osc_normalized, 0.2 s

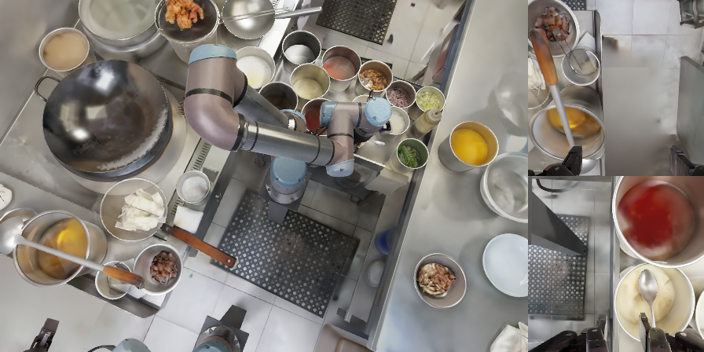R -176 -533 127, 0 -7 -100, 0 -100 7, 36. L 381 365 443, 47 -1 -88, 1 100 -1, 88. Camera -41 1 1338, 9 -23 -97, -93 -38 0

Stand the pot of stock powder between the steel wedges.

[-0.002, -0.004, 0.000, 0.000, 0.000, 0.000, 0.19, 0.000, 0.000, 0.000, 0.000, 0.000, 0.000, -1.00]
